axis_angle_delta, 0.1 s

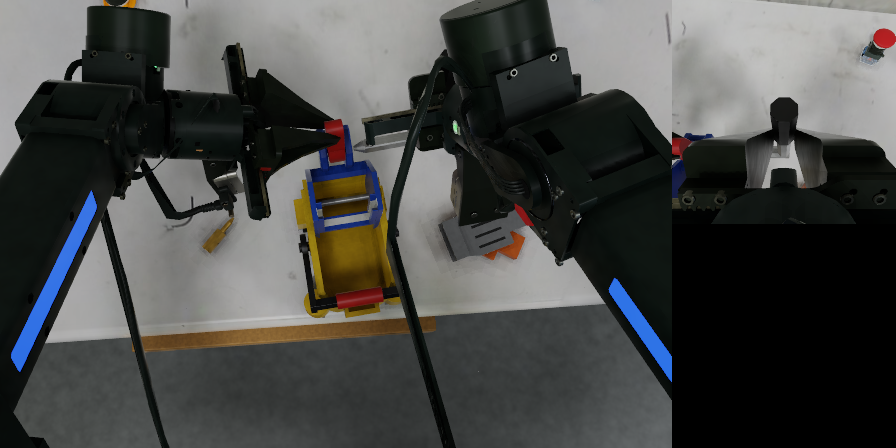R 512 -72 214, 56 10 -82, 17 -98 -1, 18. L 487 37 188, 9 -91 -41, -97 -17 16, 16. Camera 261 33 759, 24 -1 -97, -2 -100 0

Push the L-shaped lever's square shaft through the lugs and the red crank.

right position: 0.0 0.0 0.0; gripper: 0.0
left position: 0.2 0.1 -0.9; rotation: 0.90 -0.17 0.40 1.0; gripper: 0.0
